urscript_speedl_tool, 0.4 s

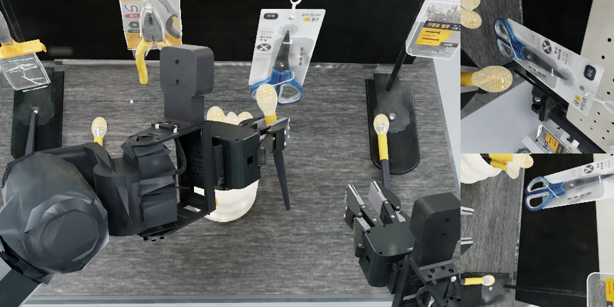R 194 724 320, -23 38 89, 97 8 22, 25. L 70 638 370, 64 49 60, 77 -46 -45, 13. Camera 875, 2 88 47, 100 -3 0

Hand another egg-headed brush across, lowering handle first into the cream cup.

speedl(in_tool([-0.116, 0.164, 0.132, -0.50, -0.72, 0.16]), a=5) # right
rq_move(192) # right
speedl(in_tool([0.057, -0.096, -0.046, 0.60, 0.41, 0.56]), a=5) # left
rq_move(255) # left
